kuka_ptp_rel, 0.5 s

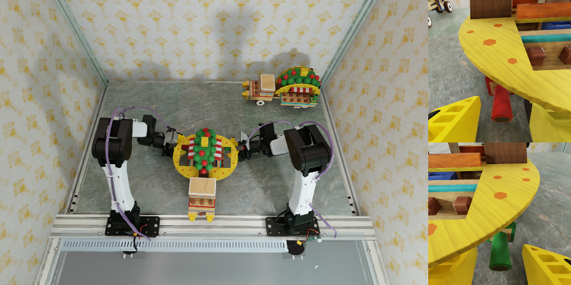R joints 13 114 45 19 -65 -47, 318 -75 37, 5 94 -33, 100 -6 -1, 47. L joints 0 122 63 -31 71 89, 329 128 40, -5 -94 -32, -100 5 1, 46. Camera -165 3 954, 49 -1 -87, 0 -100 1

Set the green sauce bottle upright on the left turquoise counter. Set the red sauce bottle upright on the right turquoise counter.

R: GRIP(37.4)
L: PTP_REL {A1 -0.13, A2 -0.13, A3 -0.11, A4 0.27, A5 0.19, A6 -0.43}
L: GRIP(36.9)
